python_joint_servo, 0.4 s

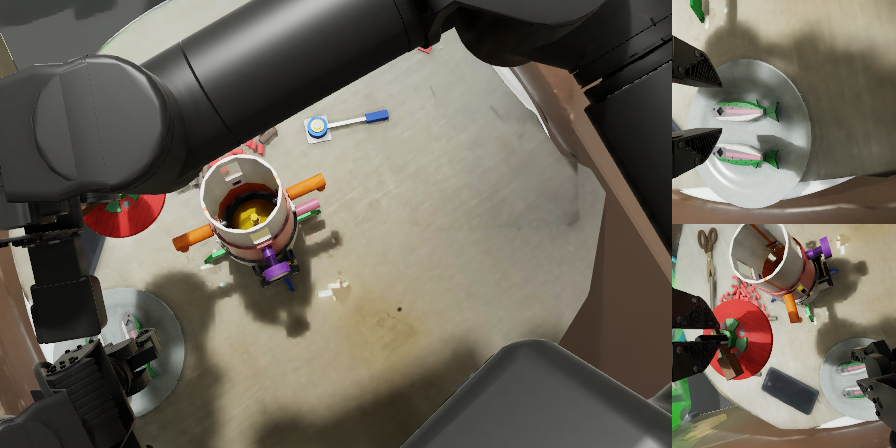R joints -105 -8 99 -89 1 20 87, 474 85 335, 22 -12 -97, 47 88 0, 12. L joints -55 61 -79 -113 -68 -40 -52, 379 207 77, 30 -8 -95, 25 97 0, 41. Camera 182 20 1005, 17 -13 -98, -61 -79 0
right.servo_j([-1.839, -0.134, 1.726, -1.549, 0.022, 0.348, 1.523])
right.gripper.move(0.012)
left.servo_j([-0.954, 1.066, -1.373, -1.980, -1.180, -0.692, -0.901])
left.gripper.move(0.041)

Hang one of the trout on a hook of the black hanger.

right.servo_j([-1.843, -0.115, 1.732, -1.548, 0.025, 0.397, 1.532])
right.gripper.move(0.000)
left.servo_j([-0.969, 1.031, -1.384, -1.909, -1.150, -0.741, -0.897])
left.gripper.move(0.042)
